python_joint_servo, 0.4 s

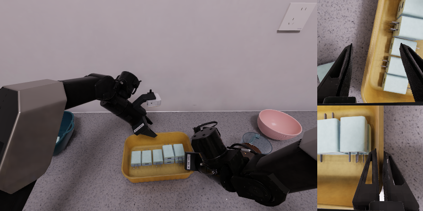R joints 40 117 -50 -24 -21 31, 372 -88 61, 66 15 -73, 5 -99 -16, 7. L joints -24 140 -127 48 -26 46, 459 53 103, 13 -59 -80, -96 -28 5, 62. Camera 120 31 489, 77 -1 -64, -1 -100 0
right.servo_j([0.703, 2.035, -0.881, -0.427, -0.374, 0.547])
right.gripper.move(0.007)
left.servo_j([-0.411, 2.447, -2.224, 0.831, -0.462, 0.798])
left.gripper.move(0.062)

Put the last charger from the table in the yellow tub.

right.gripper.move(0.001)
left.servo_j([-0.281, 2.560, -2.424, 0.879, -0.526, 0.767])
